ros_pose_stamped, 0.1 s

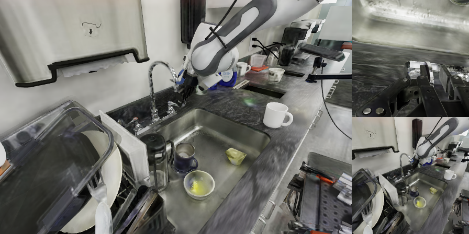R 723 -47 86, 33 7 -94, -4 100 6, 24. Camera 313 523 453, 52 -67 -53, -80 -60 -4
pose: {position: {x: 0.7229, y: -0.0465, z: 0.0865}, orientation: {x: -0.012, y: 0.985, z: 0.034, w: 0.169}}
gripper: {position: 0.0238}

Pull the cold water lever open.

pose: {position: {x: 0.7230, y: -0.0502, z: 0.0866}, orientation: {x: -0.041, y: 0.984, z: 0.026, w: 0.172}}
gripper: {position: 0.0242}
